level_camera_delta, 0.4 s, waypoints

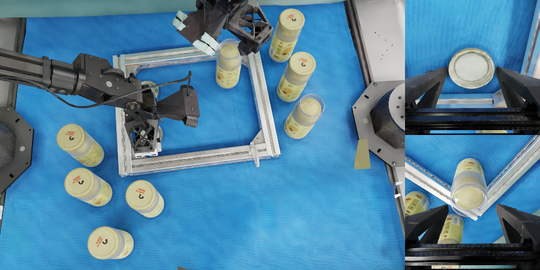R 47 623 415, -3 100 0, -73 -2 68, 62. L -134 768 267, 0 100 0, 12 0 -99, 62. Camera 784, -1 95 32, 100 1 0

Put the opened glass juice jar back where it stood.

R505523499499500498501 L499459495499501499501
